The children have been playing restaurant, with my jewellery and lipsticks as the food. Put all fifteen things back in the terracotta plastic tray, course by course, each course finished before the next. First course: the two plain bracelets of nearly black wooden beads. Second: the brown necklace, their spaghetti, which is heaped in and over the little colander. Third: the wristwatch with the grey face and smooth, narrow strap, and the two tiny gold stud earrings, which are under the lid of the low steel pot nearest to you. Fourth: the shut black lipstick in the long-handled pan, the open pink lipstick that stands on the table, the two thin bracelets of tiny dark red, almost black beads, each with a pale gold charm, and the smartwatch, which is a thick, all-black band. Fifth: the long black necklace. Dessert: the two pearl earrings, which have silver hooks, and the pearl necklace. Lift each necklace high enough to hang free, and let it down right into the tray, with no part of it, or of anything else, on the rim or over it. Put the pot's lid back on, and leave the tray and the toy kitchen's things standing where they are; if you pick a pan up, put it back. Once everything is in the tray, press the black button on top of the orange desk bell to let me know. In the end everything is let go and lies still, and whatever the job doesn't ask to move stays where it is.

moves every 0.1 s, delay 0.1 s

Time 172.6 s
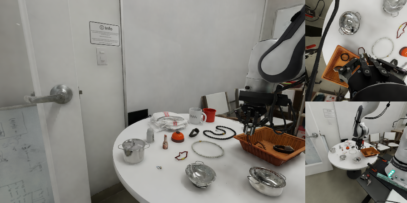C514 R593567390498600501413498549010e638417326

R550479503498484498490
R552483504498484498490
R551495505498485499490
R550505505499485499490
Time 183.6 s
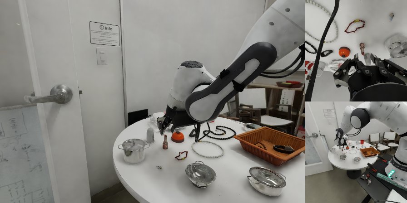C514 R513578412483590539408500460047e604463325

R502498499
R502498499
R501498498
R501498498
R502498498
R502498499
R502499499
R503500499
R503501499
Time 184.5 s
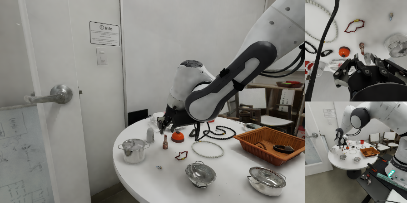C514 R513577412483590539408500460047e604463326

R503501499
hold
hold
hold
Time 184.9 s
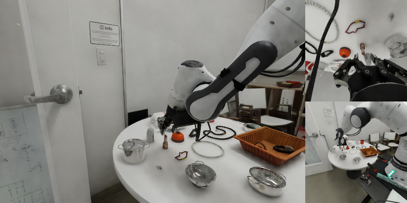C514 R513578411483591539408500460047e604463326

R500509501
R500519502
R500528504
R498533507
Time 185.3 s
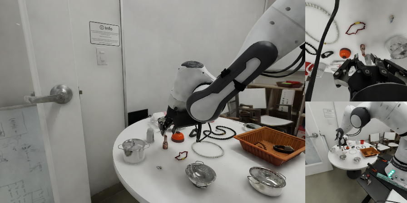C514 R514579411484591538408500460047e604463326

R495529509
R491526511503499502500
R487523512503499503500
R486521512503499503500
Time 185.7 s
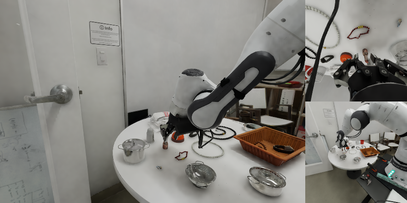C514 R517586411486592537408502461047e604467327

R486520512503499503500
R486517511503499503500
R486516511503499503500
R486515510503499503500
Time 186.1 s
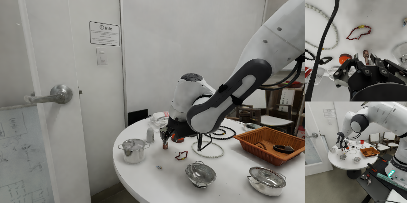C514 R516590412486592537408502460047e603470328

R486516510503499503500
R487516510502500503500
R488514509502500503500
R488511508502500503500
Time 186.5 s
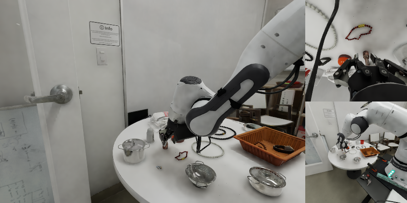C514 R516592413485591538408502460047e603473329

R489509507502500503500
R489508506502500503500
R489507505502500503500
R490507505502500503500
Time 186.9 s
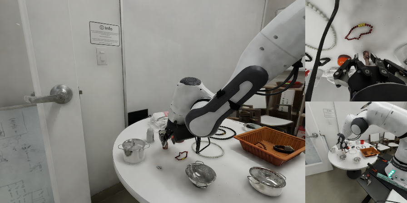C514 R515593413485591538408502460047e603474329

R490507505502500503460
R491504505502499502460
R493501504501499501460
R496498502501500501464
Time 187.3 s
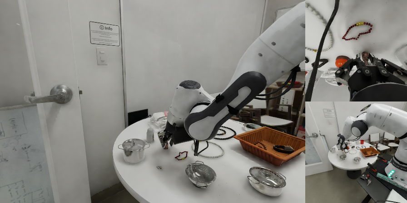C514 R513595414483591539408500460030e603477330

R498497501501500500474
R500497500500500500475
R501497500500500500475
R502497500500500500475
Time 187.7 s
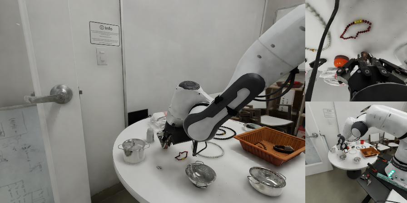C514 R512595415482590539409500460025e603479330

R502498500
R502498500
R502498500
R502498500
R502498499
R502499499
R502499498
R502499498
R502499498
R502499498
R502499498
R501499498
R501499498
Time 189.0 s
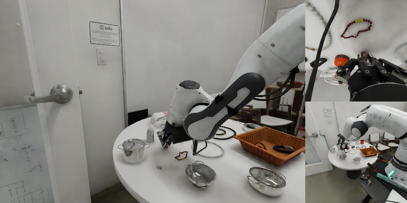C514 R513595415482590539408500460025e603478330

R500500498
R499500498
R499501498
hold
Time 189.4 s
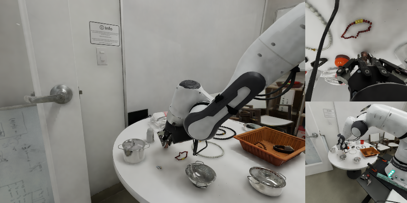C514 R513595415483590539408500460025e603478330

hold
hold
hold
R505490500
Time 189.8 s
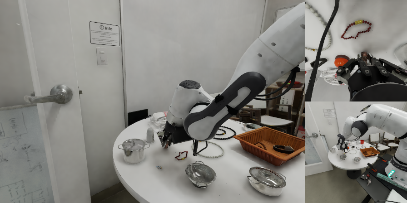C514 R513595414483590539409500460025e603477330

R511479499
R523472497
R533468494
R542470491497501498490
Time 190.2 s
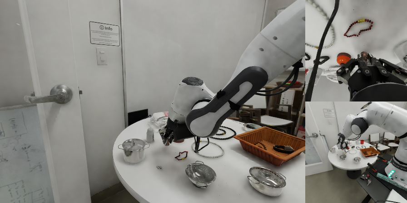C514 R514592415482590540409499459025e603474330

R548473489495501498490
R550476487492502497490
R551478485489502498490
R550480484487502498490
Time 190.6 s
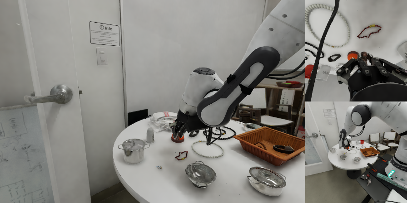C514 R528583414485592537408500461025e606459329

R550480486486502498490
R550481487486503498490
R550482487486503498490
R549483486486503497490
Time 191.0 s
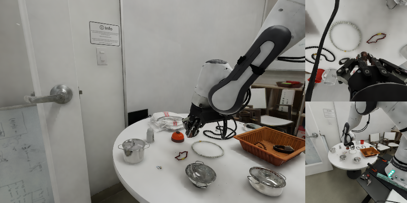C514 R542579412487595527407498463025e613446333

R549484486485503497490
R548485487485503497490
R548485488486503498490
R548486490486503498490
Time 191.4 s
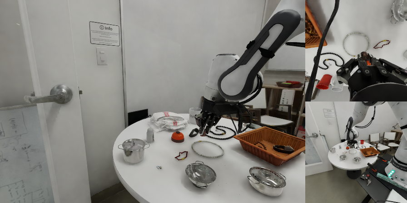C514 R557576409491598516406497466025e621437336

R548486490486504497490
R548487490486504497490
R547487491487504497490
R547488491487504497490
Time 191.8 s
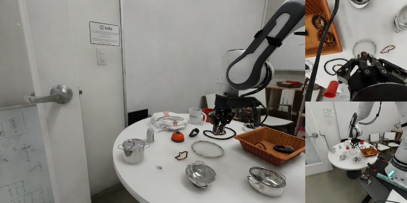C514 R572574407495600503405497469025e629430339

R547489491487504497490
R546490492487504498490
R546491493487504498490
R546492494488504497490
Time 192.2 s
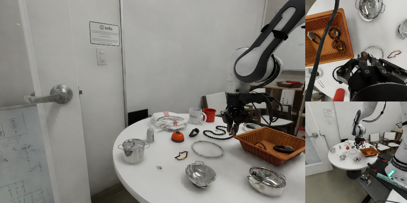C514 R586572404499600492404497472025e635426341

R546492494488504497490
R546494495488504497490
R547494496488505497490
R548496497488505496490
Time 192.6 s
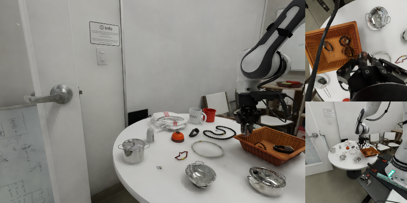C514 R600572401503598480403497474025e641423343

R548497498488505496490
R548499498488505496490
R548501499489505495490
R548504500492504496490
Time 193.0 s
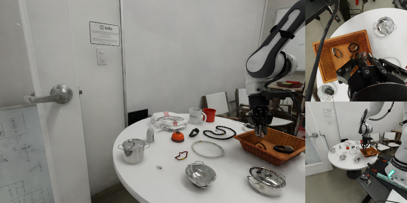C514 R613573399505595470403498477025e644423345

R548508501495503497490
R546515501498502498490
R545520502
R532516506
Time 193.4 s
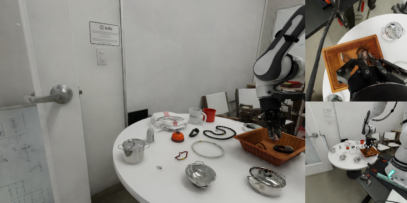C514 R628575396507592463402499479025e647423348

R524522508
R516525510
R513527511
R510524512
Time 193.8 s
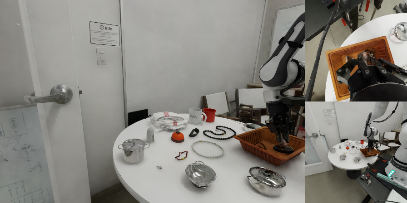C514 R635580394507592462402499479025e648424350

R507522513
R503520513
R501518514
R499517515
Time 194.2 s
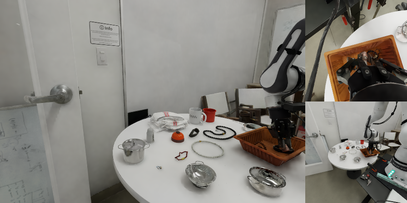C514 R638586394508592463402500479025e646427353

R499517516
R499516517
R498517517
R498515517
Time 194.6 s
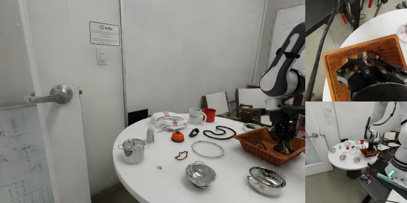C514 R638588393508592463402500479025e646429354

R498513517
R498510517
R498508517
R498507517
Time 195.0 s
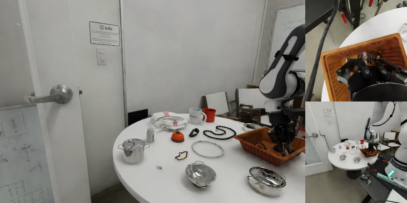C514 R638590393508592463402500479025e645430355

R498507517
R499506515
R499505510500501500514
R499503504500501499513
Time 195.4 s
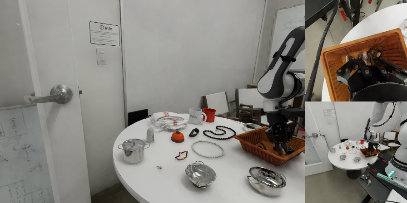C514 R638592397507593463402499480025e645432357

R499501500499500499513
R499499498499500499507
R500498498
R501497498
